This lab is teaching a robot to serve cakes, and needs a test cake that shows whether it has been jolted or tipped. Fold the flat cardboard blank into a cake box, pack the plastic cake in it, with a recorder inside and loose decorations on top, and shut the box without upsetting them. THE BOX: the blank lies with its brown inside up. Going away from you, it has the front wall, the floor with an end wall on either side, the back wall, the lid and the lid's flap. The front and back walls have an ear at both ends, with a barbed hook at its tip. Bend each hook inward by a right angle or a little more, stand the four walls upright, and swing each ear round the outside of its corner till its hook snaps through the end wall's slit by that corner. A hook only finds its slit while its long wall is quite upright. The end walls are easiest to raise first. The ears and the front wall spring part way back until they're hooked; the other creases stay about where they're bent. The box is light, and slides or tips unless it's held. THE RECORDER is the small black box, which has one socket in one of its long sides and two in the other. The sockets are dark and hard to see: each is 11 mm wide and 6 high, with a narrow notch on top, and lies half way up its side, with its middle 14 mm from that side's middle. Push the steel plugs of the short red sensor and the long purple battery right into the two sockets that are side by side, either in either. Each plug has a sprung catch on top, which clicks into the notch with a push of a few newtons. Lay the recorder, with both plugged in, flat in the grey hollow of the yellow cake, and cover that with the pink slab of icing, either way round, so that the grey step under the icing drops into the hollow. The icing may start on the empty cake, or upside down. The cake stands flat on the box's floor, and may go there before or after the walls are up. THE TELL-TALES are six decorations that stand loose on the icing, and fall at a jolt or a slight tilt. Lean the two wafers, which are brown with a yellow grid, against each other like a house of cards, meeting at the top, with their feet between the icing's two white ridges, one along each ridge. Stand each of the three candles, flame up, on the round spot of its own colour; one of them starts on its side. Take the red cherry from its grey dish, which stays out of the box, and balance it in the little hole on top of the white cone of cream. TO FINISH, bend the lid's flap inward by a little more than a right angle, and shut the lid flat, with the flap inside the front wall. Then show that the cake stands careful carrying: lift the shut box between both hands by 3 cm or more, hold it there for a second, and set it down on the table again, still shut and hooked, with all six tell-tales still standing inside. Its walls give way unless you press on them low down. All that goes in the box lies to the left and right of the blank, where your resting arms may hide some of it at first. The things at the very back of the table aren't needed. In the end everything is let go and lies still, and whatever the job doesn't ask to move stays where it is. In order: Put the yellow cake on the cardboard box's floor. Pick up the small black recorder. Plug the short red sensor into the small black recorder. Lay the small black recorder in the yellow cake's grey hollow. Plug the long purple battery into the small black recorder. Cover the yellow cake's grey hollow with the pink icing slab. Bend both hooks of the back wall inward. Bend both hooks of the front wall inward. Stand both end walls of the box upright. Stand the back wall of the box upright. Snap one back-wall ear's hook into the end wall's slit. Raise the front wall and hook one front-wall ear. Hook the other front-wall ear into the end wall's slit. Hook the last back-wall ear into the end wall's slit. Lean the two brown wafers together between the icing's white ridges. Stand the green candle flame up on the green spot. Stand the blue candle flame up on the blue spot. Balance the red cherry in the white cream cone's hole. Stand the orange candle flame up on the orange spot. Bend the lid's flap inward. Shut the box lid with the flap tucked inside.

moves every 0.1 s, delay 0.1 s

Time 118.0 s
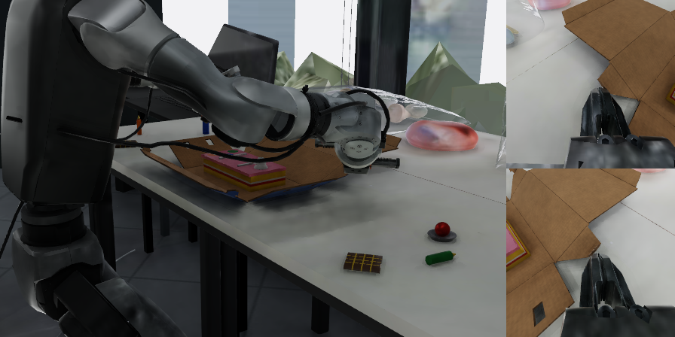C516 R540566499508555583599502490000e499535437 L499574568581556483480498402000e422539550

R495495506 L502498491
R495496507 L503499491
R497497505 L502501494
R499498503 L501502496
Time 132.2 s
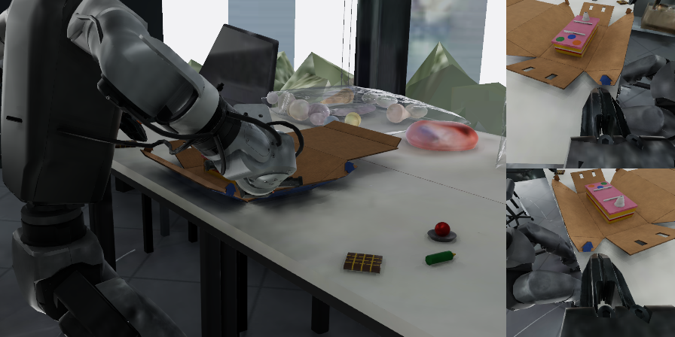C516 R498563466478546586597502524000e475521408 L452573540569548446440497420000e384532538

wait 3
R513502493500501500500 L498502514500499500500
R526503485500503500500 L496503529500497500500
R526504485500503500500 L496504529500496500500
R527507488499504501500 L500507529499495501500
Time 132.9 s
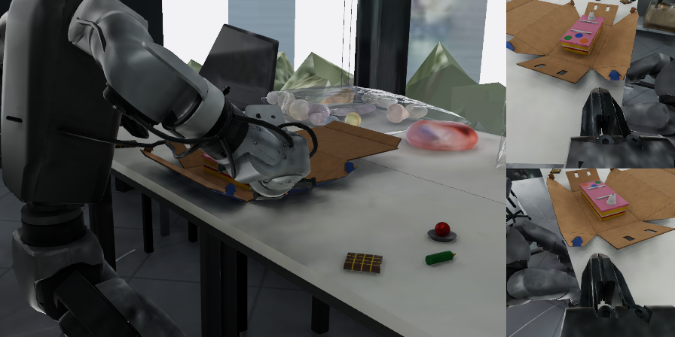C516 R503563464480546586597501522000e477523409 L452572546570548448441498419000e387533539

R532508492500505500500 L505509532499495500500
R538510492500506501500 L508510538499494500500
R524510492499504502500 L502510525499496502500
R521512503498505502500 L510513517499496504500
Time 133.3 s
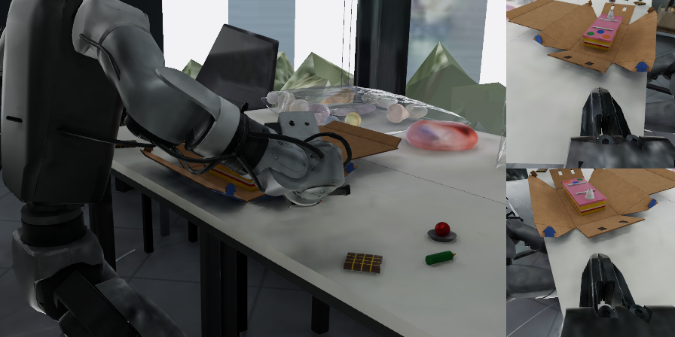C516 R515565462485545588598499517000e480530412 L455573557575546452446499416000e394537543

R523513514498506502500 L522514514499495503500
R528513521499506501500 L531515516499494502500
R517513526498506501500 L531516504499494503500
R506513531497506501500 L531515492499494504500e510503502
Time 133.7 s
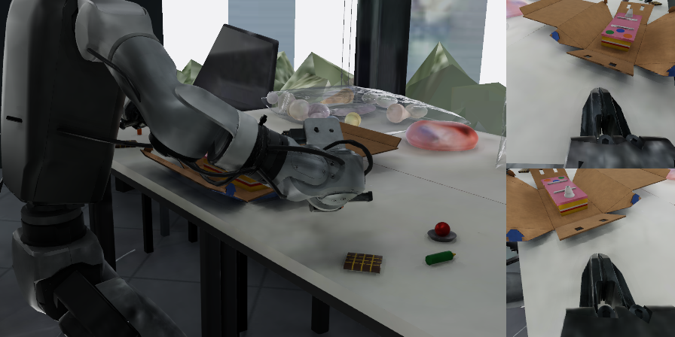C516 R523568467490544589599500511000e485534418 L463576563577546456451498413000e401540545

R499508525498503501500 L521509490500497503500e503500501
R495502520 L515504488
R494500515 L512500489
R491499517 L511499486
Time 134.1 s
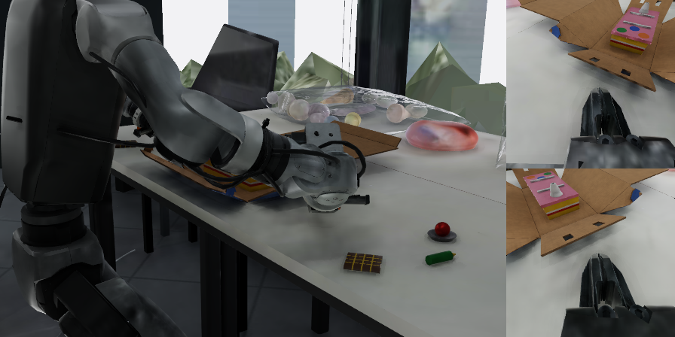C516 R523571474494546589600501506000e485536419 L470580560578548459455497411000e403540546

R491499516 L510499485
R492495514 L509495487
R493491511 L508491489
R493487511 L507488489
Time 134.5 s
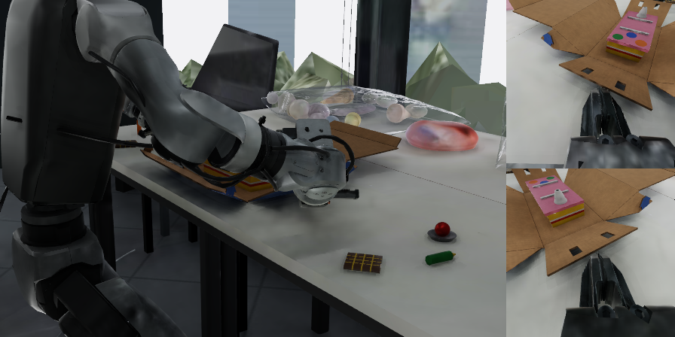C516 R520570478494547588600501506000e485535419 L473579556578549460456497410000e402540545

R491482514 L509483486
R488478519503496500500 L512480483499503497500
R487478520504496500500 L513480481498503497500
R486480522503497500500 L513482479498503497500
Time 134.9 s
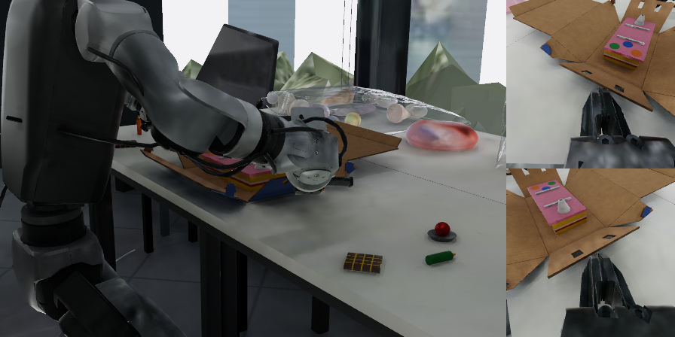C516 R518567481495548587600502505000e485532417 L475575553577549460456496410000e400538546

R486480523503497499500 L513483478499502498500
R486483523503497499500 L513486478
R486484523503497499500 L513488479
R487488522503498499500 L512491480499502498500
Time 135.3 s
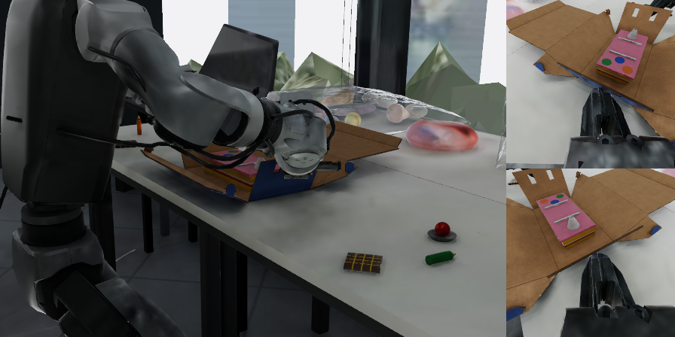C516 R515563487494548588600502506000e486531417 L478571547578549460456496410000e399537546

R485489521503497500500 L512492479498503498500
R486491520503497500500 L511494480498503498500
R486492519503497500500 L511495480498503498500
R488493515503497500500 L508496485499503498500
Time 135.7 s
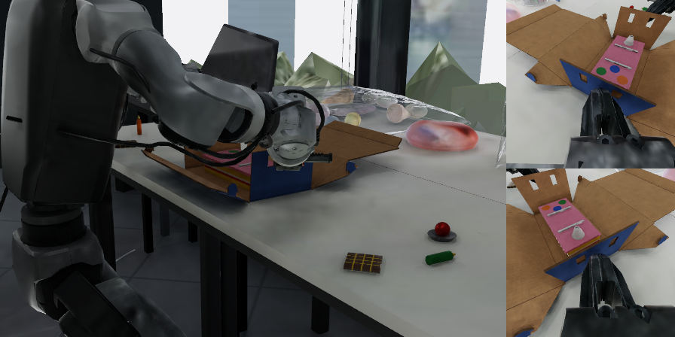C516 R512561491495548588600502505000e487531418 L481569543578548460456496410000e400538546

R491494511503497500500e499508503 L505496489499503498500
R496493503503497500500e498505501 L500495498500502498500
R501492496503497499500 L496494504
R503492496502497498500 L497494504
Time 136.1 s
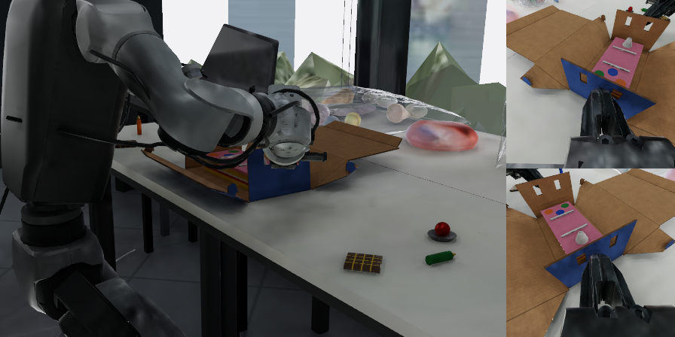C516 R511561493493547588600503506000e487533418 L482569541577548459455495411000e401538546

R508493494 L498495509
R508495493 L497497510
R509495493 L496497511
R506495496 L498497508
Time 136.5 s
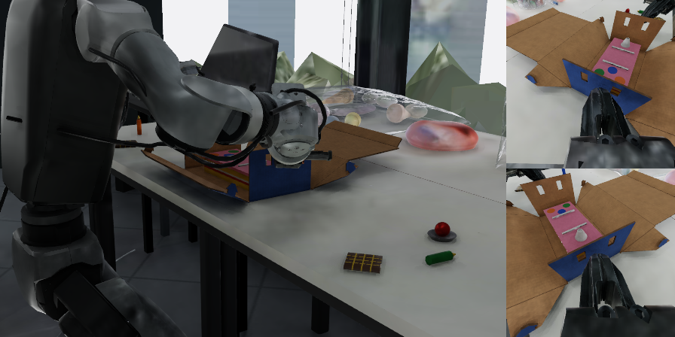C516 R512560490492546588600503508000e486532417 L480568544577547458454495411000e400537546

R505495497 L499497507
R505495496500501498500 L498497507501499500500
R506496495 L497497509
R507495495 L497497509
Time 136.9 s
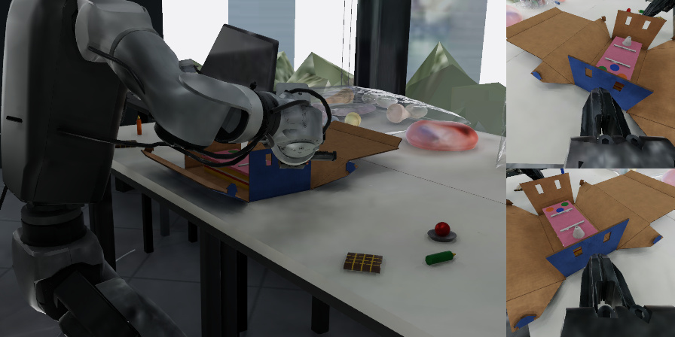C516 R513560488493547588600502507000e486531417 L479568546577547458455495411000e399537547

R506495496 L498497507
R504496498 L500497505
R503497500 L501498503
R502497501 L501498502
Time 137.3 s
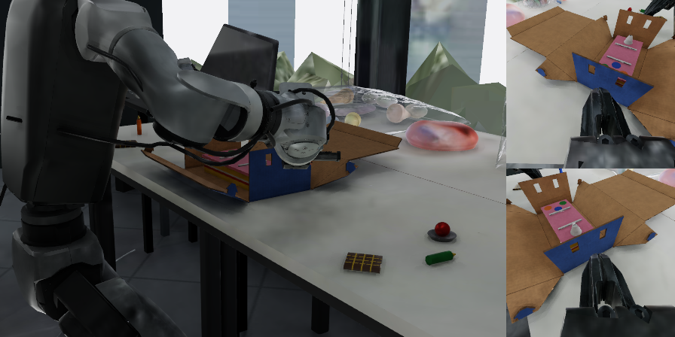C516 R515559486493547588600502506000e485530416 L478568548577548458455495411000e399536547

R502497501 L501498502
R502496502 L502498501
R502497502 L502498501
R502497502 L501498501
R502497502 L502498501
R501496502 L501498501
R501496502 L502498501
R501497501 L502498501
R501497501 L502498501
R501497501 L502498501
R501498501 L502498501
R501498501 L501498501
R501498501
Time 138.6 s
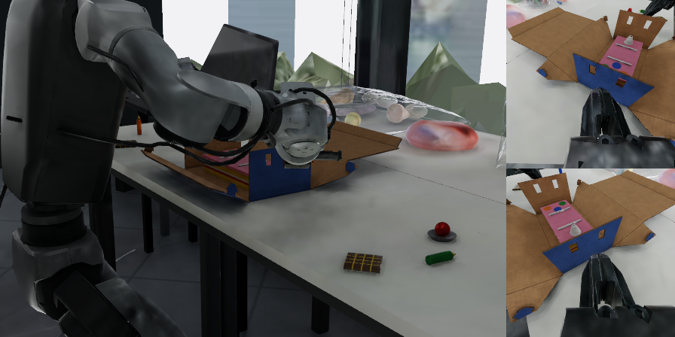C516 R515559486493546588600502506000e486530416 L478567548578547458455496411000e399536547

R501498501
R501498501
R501498501
R501498501
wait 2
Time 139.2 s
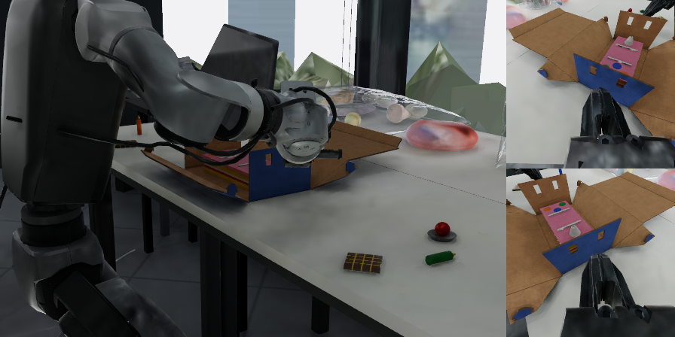C516 R515558487494546588600501507000e486530416 L478567548578547459455496411000e399535547

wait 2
R511502494500502500514 L503488496502500503500
R522505487501504500506 L506475491504500506500
R533508485501507500506 L512472479504501509500
R536510487502508500500 L516479470503501511500
R533511489501507500500 L515488469503500512500
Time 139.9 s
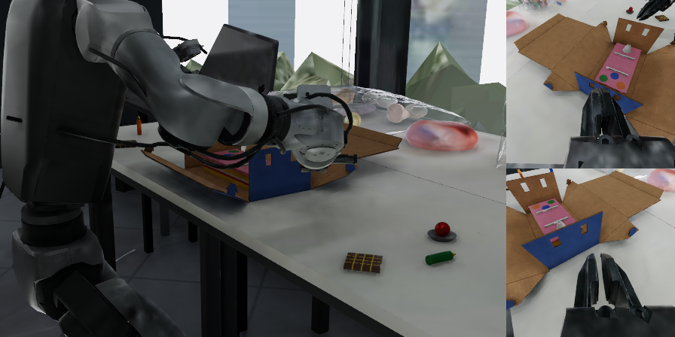C516 R523559483498545589600500502007e487532418 L482558545575554461454500411000e402531551

R531515493501507501510 L513504468503500513500
R531517498501507501510 L514515467503499514500
R531518501501508501506 L515520466503500513500
R528519507500509501509 L513525468503500514500
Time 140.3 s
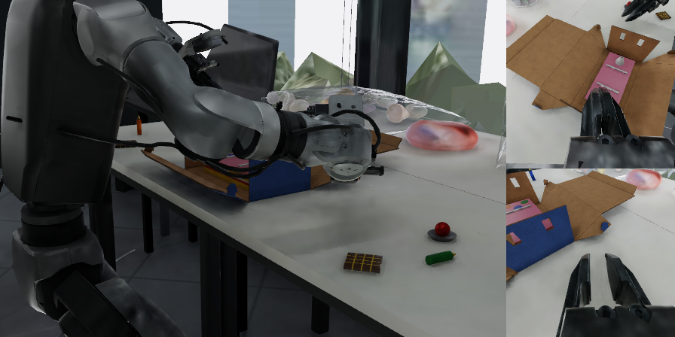C516 R535563482506542591600500493018e490536424 L489556534568564464454499411000e414530554

R525520513500509501508 L513529470504500513500
R522519518501508501500 L513529472504500513500
R514517521500508501500 L513531475506499514500
R507515522500507500500 L512531478507499514500
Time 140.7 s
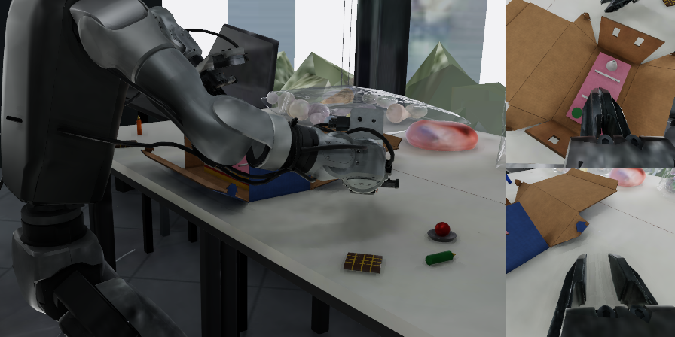C516 R543568488516540590598501483026e494540433 L495563523559573466453497412000e430535551

R501511523500505500500 L510529481507500513500
R500506517 L505521490505500509500e519495494
R500504508 L503518496504500505500e507493500
R498502505 L501518495501500503500
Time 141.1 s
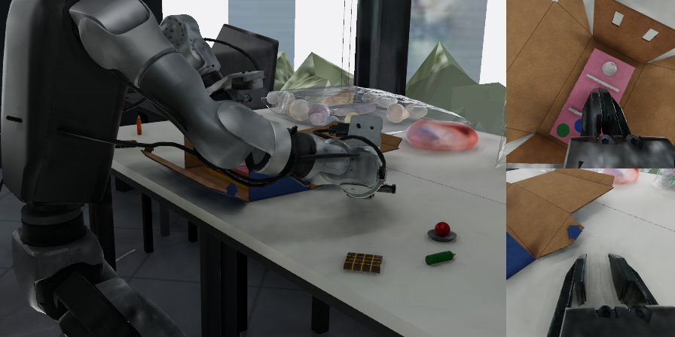C516 R545571494522539589597501476026e494543438 L498571518550582472454497411000e440537546

R497502504 L501513493
R497501505 L500509497500501502500
R497501505 L498507499501501502500
R497501505 L497508500502501503500
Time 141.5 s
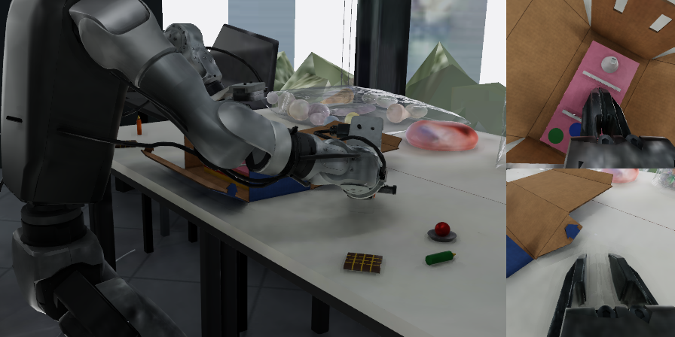C516 R545572494522540589597501476026e494543438 L497575516547584472454496411000e440536547

R497501505 L496508501502500502500e500494503
R497501505 L496508501502500502500e500493504
R497501505 L494510499501500504500
R498500503 L492512500501500506500
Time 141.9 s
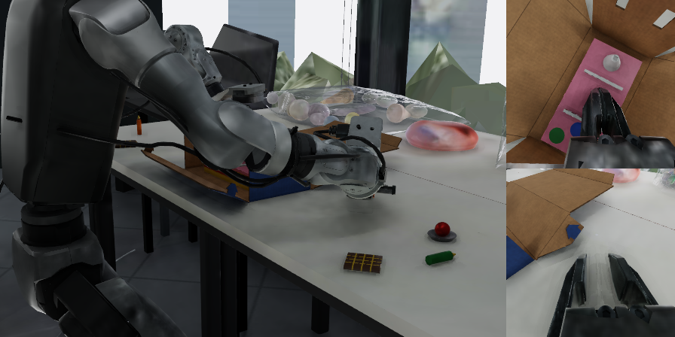C516 R545572494522540589597501476026e494543438 L498576517548584473454497411000e440535548

R498500502 L492512499501501505500
R498500503 L490513499501501506500
R498500503 L489515500501501506500
R498500502 L490515500502501506500
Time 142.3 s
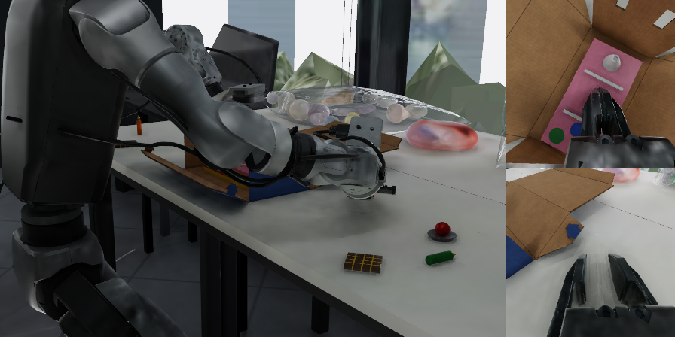C516 R545572494522540589597501476026e494543438 L498576517548584473454497411000e440534548

R498500503 L490514500502501506500
R498500503 L490514500502501506500
R498500503 L490514500501501506500
R498500502 L490514500501501506500
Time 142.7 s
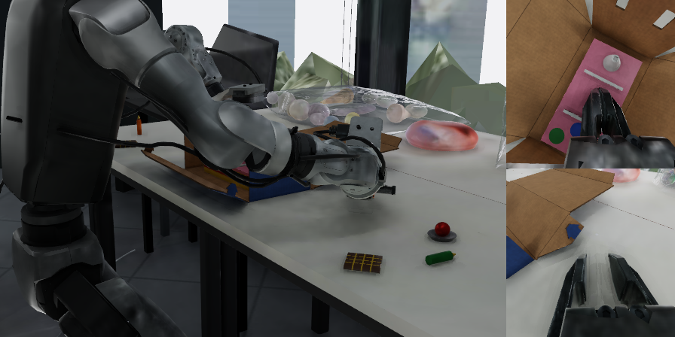C516 R545572494522540589597501476026e494543438 L498576517548583472454497411000e440534548

R498500503 L490514500502501506500
R498500503 L490514500502500507500
R498500502 L490514500502500507500
R498500503 L489514500502500507500
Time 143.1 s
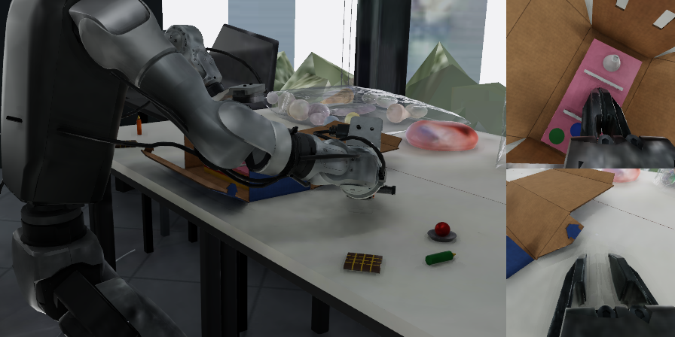C516 R545572494522540589597501476026e494543438 L498576517548583472454497411000e440534548

R498500503 L489514500501501506500
R498500503 L489514500501501506500e499499501
R498500503 L489514500501501506500
R498500502 L489514500502500506500
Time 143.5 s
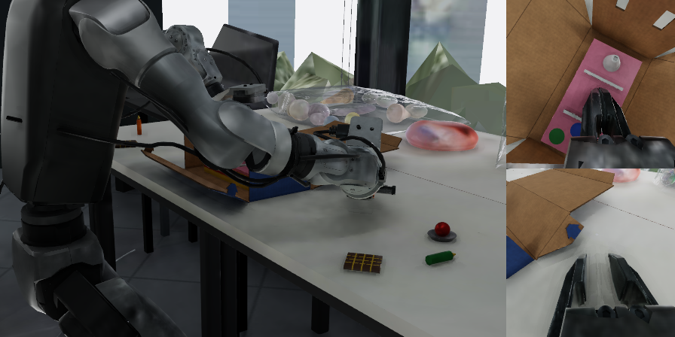C516 R544572494522540589597501476026e494543438 L498576517548583472454497411000e440534548

R498499502 L489514500502500507500
R499499502 L489514500502501507500
R499499502 L489514500501501507500
L489514500501501506500
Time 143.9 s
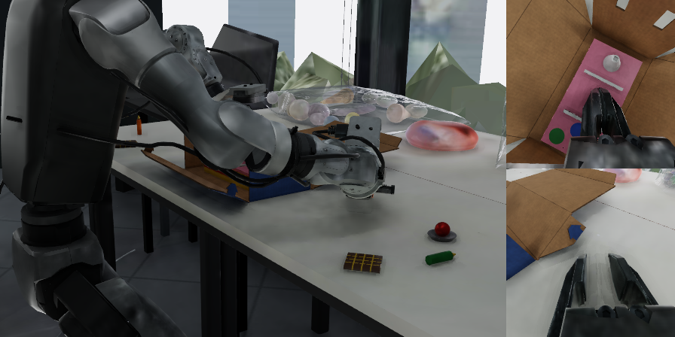C516 R544572495521540589597501477026e494543438 L498576517548584473454497411000e440533549

L489514500501501506500
L489514500502501506500
L489514500502500506500
L489514501502500506500
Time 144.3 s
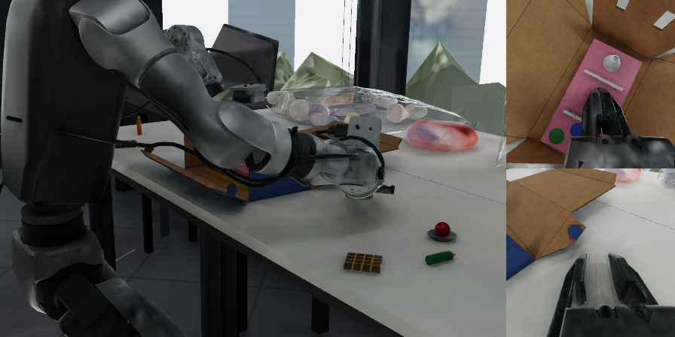C516 R544572495521540589597501477026e494543438 L498576517548583472454497411000e440533549

R497499505 L489514501502500507500
R494499510 L489514500501501507500
R492499513 L489514500501501507500
R491501511 L489514500501501506500
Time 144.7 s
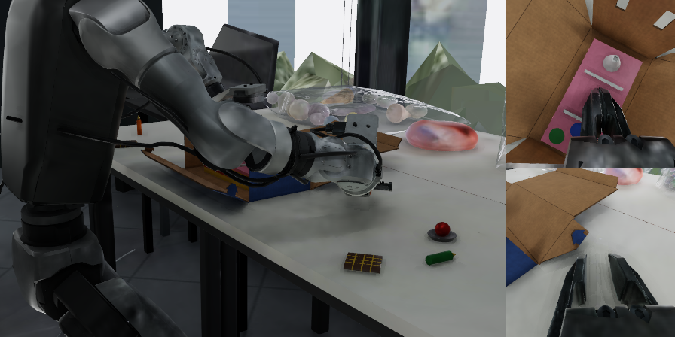C516 R543571497521540589597500477026e494543438 L498576517548583472454497411000e440533549

R493499508 L489514500502501506500
R495497506502500500500 L489514500502501506500
R495493505503498500500 L489514501502500507500
R495490505503498499500 L489514500502501507500
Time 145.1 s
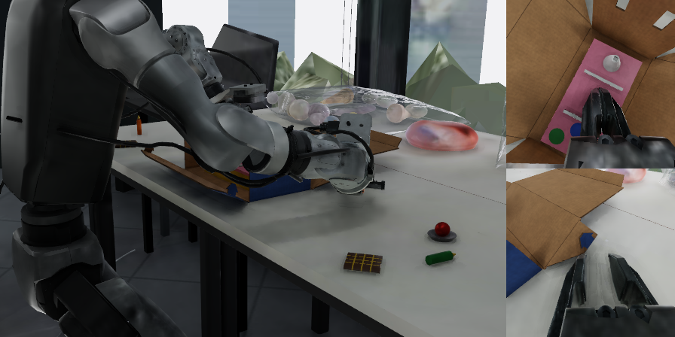C516 R542572499522541589597501476026e493544438 L498576517548583472454497411000e440533549

R492487505 L489514500502501506500
R490486504501499500500 L489514500501501506500
R489486505 L489514500501501506500
R488487506500500501500 L489514500501501507500
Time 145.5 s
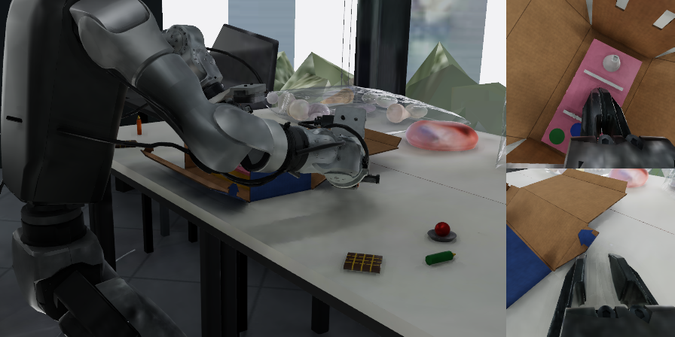C516 R539569500521540589597500477026e493543436 L498576517548583473454497411000e440533549

R497494509 L489514500502501507500
R505500512 L489514500502501506500
R512506513 L488514499502501506500
R513510511 L489514499502501506500
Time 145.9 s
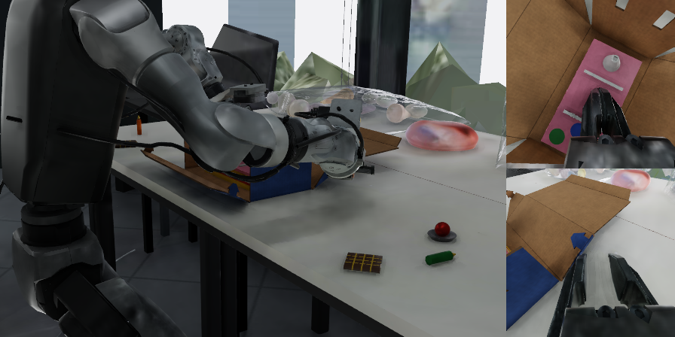C516 R538567504521540589597501477026e493543437 L498576517548583472454497411000e440533549

R513512509 L489515500502500507500
R513512509 L489514501502500507500
R513513509499501500500 L489514500501501506500
R514512509 L488514499501501506500
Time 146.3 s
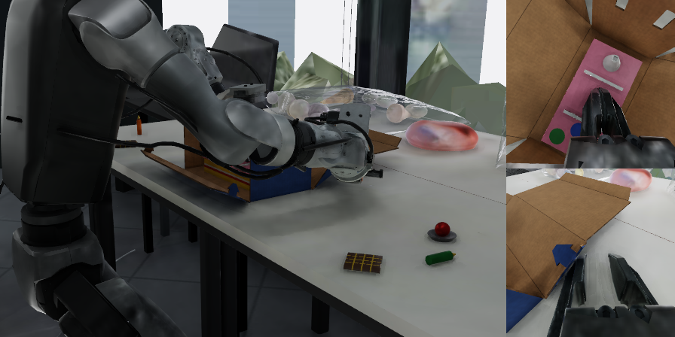C516 R543570509520539590597502477026e496543445 L498576517548584473454497411000e440533549

R507508507 L489514500501501506500
R499505505500499499500 L489514500501501507500
R493500507 L489514500501501507500
R492498509501497499500 L488514500501501507500
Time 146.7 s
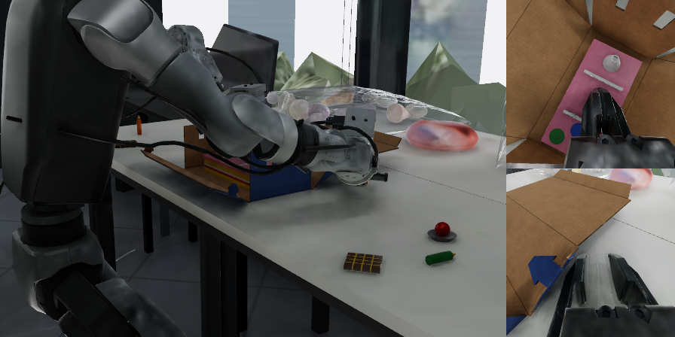C516 R545572512521539590597501477026e497543451 L498576517548583473454497411000e440533549

R491498510501496500500 L488514500502501506500
R489496512502495500500 L488514499502501506500
R487491511504492500500 L489514500502501506500
R485485511506490499500 L489515501502500507500
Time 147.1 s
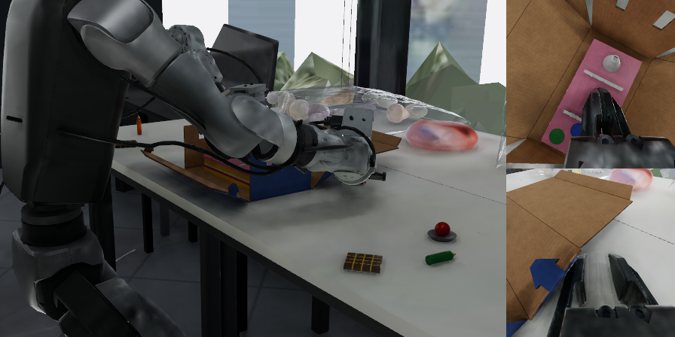C516 R544572512522539590597501476026e497543451 L498576517548583472454497411000e440533549

R482481510508487498500 L489515501502501507500
R481477508510486498500 L489514500501501507500
R480477506510486498500 L489514499501501506500
R480478504509487499500 L489514499501501506500
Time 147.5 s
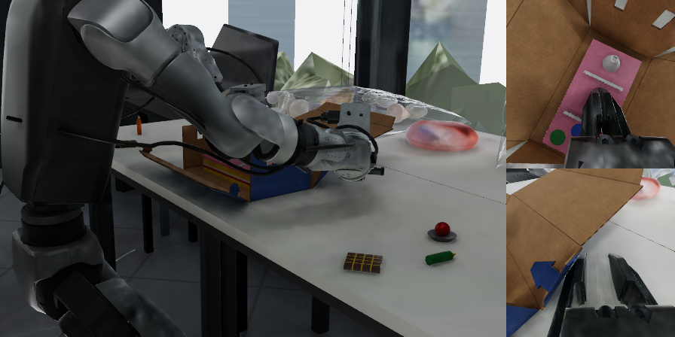C516 R542569512514534593599501485025e497543450 L498576517548584473454497411000e440533549

R479479503507487499500 L489514499501501506500
R479480502506487499500 L489514499501501506500
R478481500504487500500 L489514499501501506500
R478482499503488500500 L489514500501501506500
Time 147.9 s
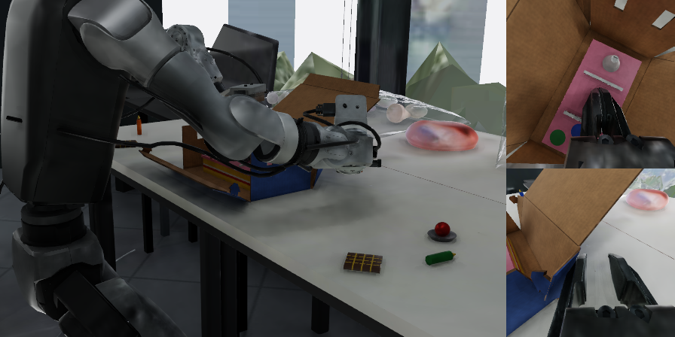C516 R538564510505530595600501495025e497542446 L498576517548584473454497411000e440533549

R478484498502488500500 L489514499501501506500
R477487498502488501500 L489514500502501506500
R482490500503491501500 L489515500502500506500
R482492500503492501500 L489515500502500507500
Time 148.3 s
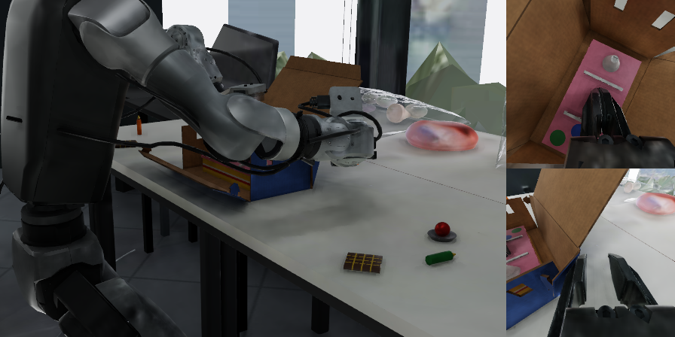C516 R534561507497531595600501503025e496541442 L498576517548583472454497411000e440533549

R482493500502492501500 L489514500502501507500
R481493499502491501500 L489514499501501507500
R484494501502492501500 L489514499501501506500
R485495501502493501500 L489514499501501506500
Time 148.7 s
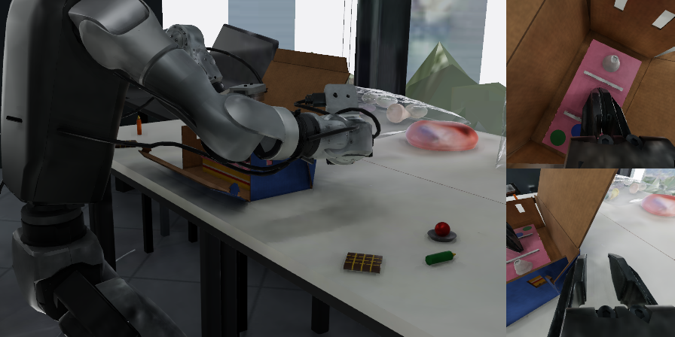C516 R532560505493531595600500507025e496541439 L498576517548584473454497411000e440533549

R484496500502493501500 L489514499501501506500
R483497499502492501500 L489514499501501506500
R483497499501492502500 L489514499501501506500
R485497500501493502500 L489514499501501506500
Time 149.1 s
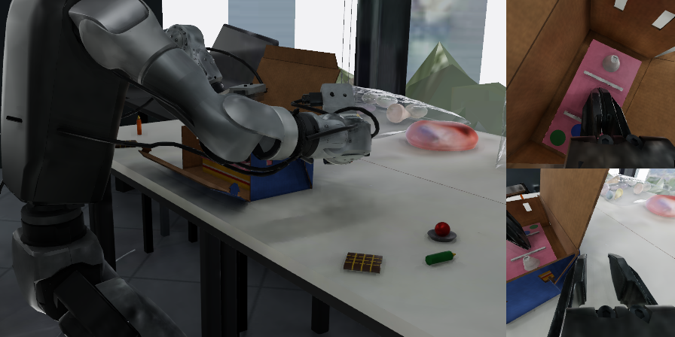C516 R530560504490532594599500510025e496541438 L498576517548584473454497411000e440533549

R487498501501495502500 L489514499501501506500
R488498502502495501500 L489514500501501506500
R489498502502495501500 L489514500501500506500
R489498502502495502500 L490515500502500506500
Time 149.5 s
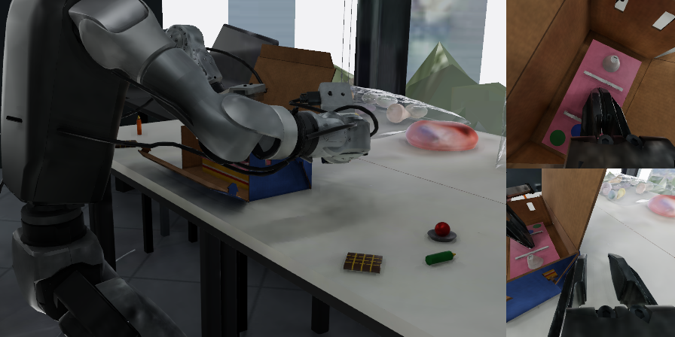C516 R529559504489532594599500511025e495540437 L498576517547584472454496411000e440533549

R489499502502495502500 L490514500502500506500
R489499502502495502500 L490514499502501506500
R489498502502495502500 L489514499501501507500
R489498502502495502500 L489514499501501507500
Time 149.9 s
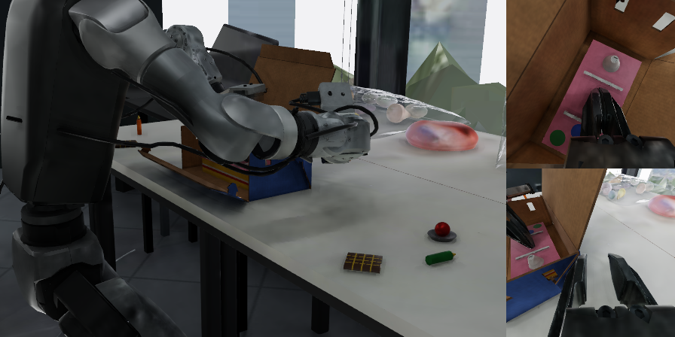C516 R529559504489532594599500511025e496540437 L498576517548583473454497411000e440533549

R496498501502496501500 L489514499501501506500
R503498501502497501500 L489514500502501506500
R510499494 L489514500502501506500
R517500487502500500500 L489514500502501506500
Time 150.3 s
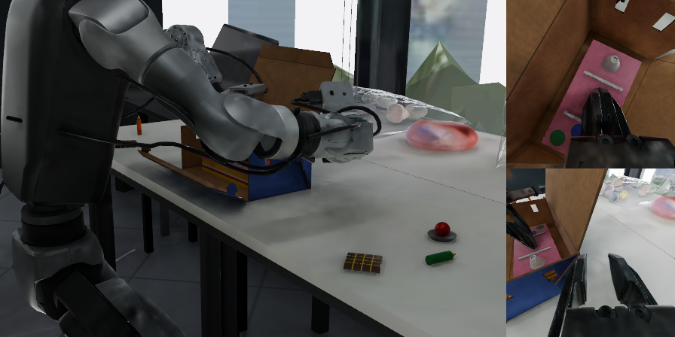C516 R530559504486530594599501515025e496540438 L498576517548583472454497411000e440533549

R521502476 L489514500501501506500
R522501472 L489514500501501507500
R505502476495501499486 L489514500502500507500
R491504481492502499486 L489514500502501506500
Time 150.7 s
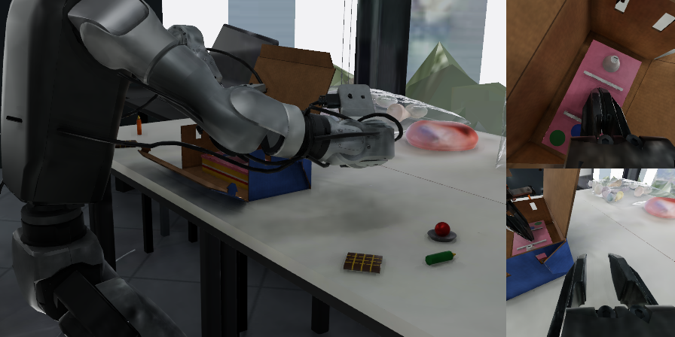C516 R536559497486530594599501514023e498539440 L498576517548583472454497411000e440533549

R480503490492499499492 L489514500502501506500
R482498498495499499488 L489514499501501506500
R487498498495500499488 L489514500502500506500
R489500497495500500500 L489514500502501506500
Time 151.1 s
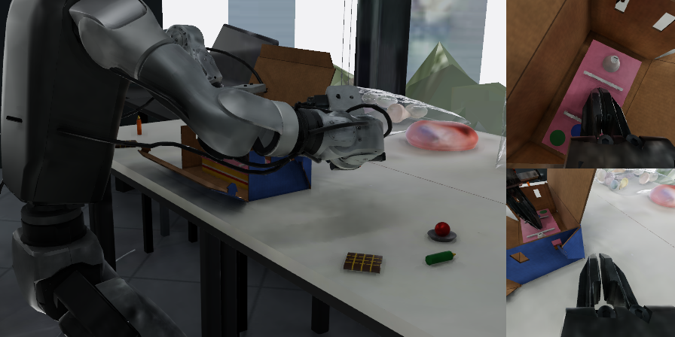C516 R530560493486539591599501514002e495538432 L498576517548584472454497411000e440533549

R491500497496500500500 L489514500501501506500
R492501496496501500500 L489514500501501507500
R493501495496501500500 L489514500501501507500
R493500496497501500500 L489514499501501507500
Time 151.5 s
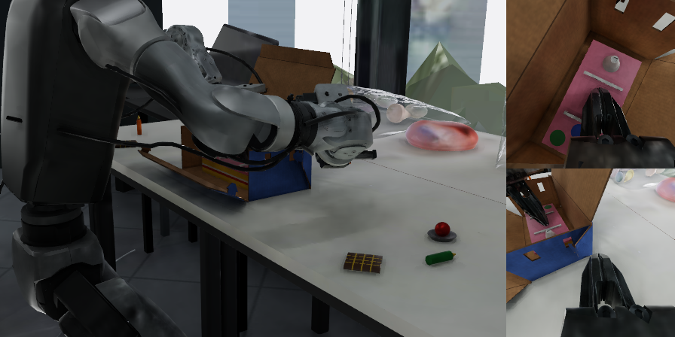C516 R527560493486544589599501515000e494536428 L498576517548583472454497411000e440533549

R494500496497501500500 L489514499502501506500
R497499497 L489514500502501506500
R500498497 L489514499502501506500
R502499497 L489514499501501506500
